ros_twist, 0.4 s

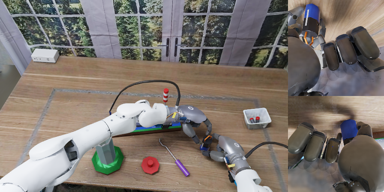R 470 -279 21, 30 45 -84, -83 55 0, 44, tips -62 -135 233, -60 -191 233, -27 -144 133, -6 -146 124, 10 -148 125. L 482 -250 81, -29 -33 -90, 77 -63 -1, 40, tips -66 139 224, -65 190 224, -29 150 123, -9 152 120, 9 156 115. Camera 20 -27 878, 65 1 -76, 2 -100 0

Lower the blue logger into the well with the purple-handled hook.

right_twist: {linear: {x: -0.019, y: -0.087, z: 0.159}, angular: {x: -0.12, y: 0.16, z: 0.28}}
right_gripper: {position: 0.047}
right_thumb: {thumb_x: 0.000, thumb_y: 0.000, thumb_z: 0.000}
right_index: {index_x: 0.000, index_y: 0.000, index_z: 0.000}
right_middle: {middle_x: 0.000, middle_y: 0.000, middle_z: 0.000}
right_ring: {ring_x: 0.000, ring_y: 0.000, ring_z: 0.000}
right_little: {little_x: 0.000, little_y: 0.000, little_z: 0.000}
left_twist: {linear: {x: -0.052, y: 0.114, z: -0.006}, angular: {x: 0.63, y: -0.69, z: -0.27}}
left_gripper: {position: 0.032}
left_thumb: {thumb_x: 0.003, thumb_y: 0.005, thumb_z: -0.001}
left_index: {index_x: 0.002, index_y: -0.004, index_z: -0.001}
left_middle: {middle_x: 0.000, middle_y: 0.000, middle_z: 0.000}
left_ring: {ring_x: 0.000, ring_y: 0.000, ring_z: 0.000}
left_little: {little_x: 0.000, little_y: 0.000, little_z: 0.000}
